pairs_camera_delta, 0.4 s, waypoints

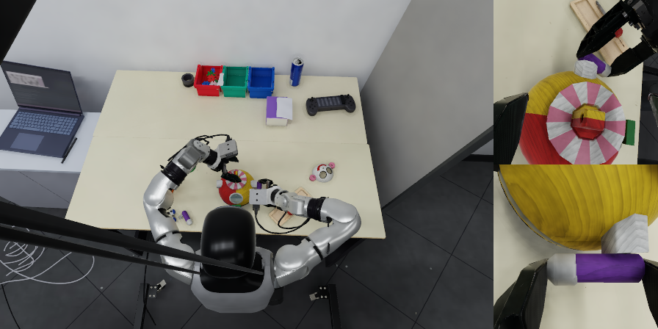R 48 92 1038, -49 -12 86, 3 -99 -12, 59. L -31 18 972, 74 36 57, 13 75 -64, 83. Camera 1058, -2 -47 -88

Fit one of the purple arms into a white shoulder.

R: position x=+0 y=+2 z=+6 rotation rx=+17.5 ry=+0.5 rz=-1.1 grip=-41 | L: position x=+0 y=+0 z=+0 rotation rx=-0.1 ry=+0.1 rz=-0.1 grip=-1
